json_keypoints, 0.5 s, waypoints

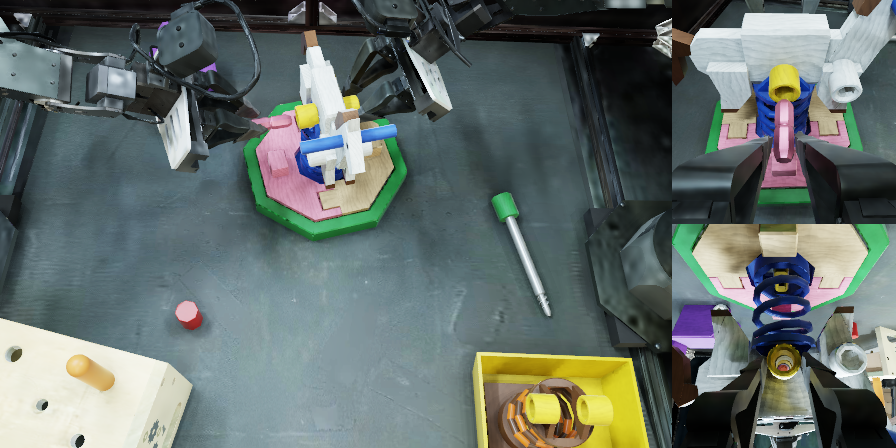R 170 -53 141, -20 72 -67, -96 -27 0, 28. L 140 63 143, 22 -82 -53, -97 -25 -2, 14. Camera -261 -11 699, 44 -4 -90, 1 -100 5
{"right": {"points": [194.6, -139.6, 220.9, 193.4, -46.9, 141.0, 147.4, -59.8, 140.9]}, "left": {"points": [113.1, 160.7, 207.5, 123.0, 58.5, 143.0, 156.4, 67.1, 143.7]}}

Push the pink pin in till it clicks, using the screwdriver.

{"right": {"points": [194.6, -139.7, 220.8, 180.1, -50.6, 141.0, 160.8, -56.1, 141.0]}, "left": {"points": [113.1, 159.5, 208.5, 129.5, 58.1, 145.7, 148.9, 62.9, 146.0]}}
